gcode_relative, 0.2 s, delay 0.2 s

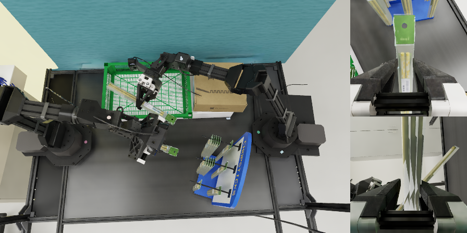R 74 119 232, -85 51 -13, 10 -8 -99, 21. L -89 36 265, -22 -57 -80, -89 45 -7, 21. Camera -251 1 1032, 33 -1 -95, -4 -100 0

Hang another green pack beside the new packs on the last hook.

T1 G91 G1 X0.0 Y0.0 Z0.0 A0.0 B0.0 C0.0 S11.1
T2 G91 G1 X-16.9 Y-6.2 Z3.1 A-7.1 B3.4 C0.3 S0.0
